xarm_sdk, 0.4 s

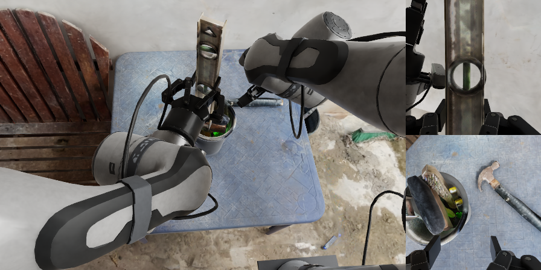R 521 -212 289, 16 28 -95, 65 -75 -12, 68. L 457 -73 477, 89 -44 -7, 44 90 1, 48. Camera 78 -11 1005, 42 -7 -91, -7 -100 5
right.set_servo_cartesian([520.7, -211.9, 288.9, -172.8, -17.5, 38.5])
right.set_gripper_position(651)
left.set_servo_cartesian([457.5, -72.6, 477.2, 169.2, 86.2, 142.8])
left.set_gripper_position(461)

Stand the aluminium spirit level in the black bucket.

right.set_servo_cartesian([552.3, -212.3, 261.1, -167.1, -11.4, 15.6])
right.set_gripper_position(645)
left.set_servo_cartesian([459.6, -74.6, 437.9, 186.8, 86.3, 160.1])
left.set_gripper_position(69)
